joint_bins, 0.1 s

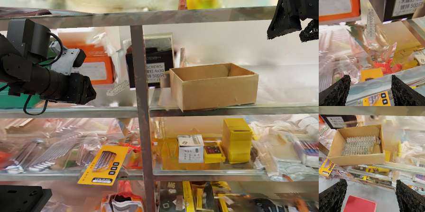R joints 40 35 42 -43 16 21, 207 -197 189, 77 29 -57, 25 -96 -14, 66. L joints -8 66 12 25 5 3, 309 247 46, 84 -23 -49, -25 -97 1, 56. Camera -246 -6 227, 93 10 -36, 9 -100 -4

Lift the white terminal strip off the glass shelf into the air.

141 122 119 133 134 129 179 128 148 136 134 128 129 151
